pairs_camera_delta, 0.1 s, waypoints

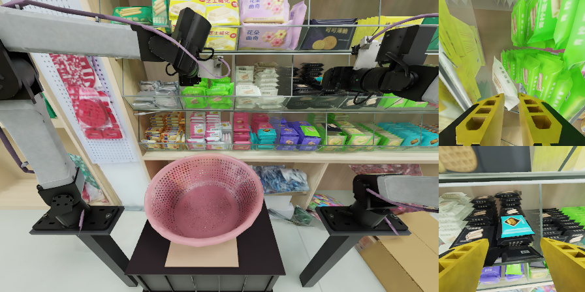R 406 -225 516, 9 -42 90, 100 4 -8, 78. L -95 -261 538, -6 -33 94, 1 94 34, 19. Camera 428, 0 -83 -55

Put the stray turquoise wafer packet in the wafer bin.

R: grip=+1 | L: position x=+1 y=+3 z=+2 rotation rx=-1.1 ry=+0.0 rz=+0.5 grip=-3
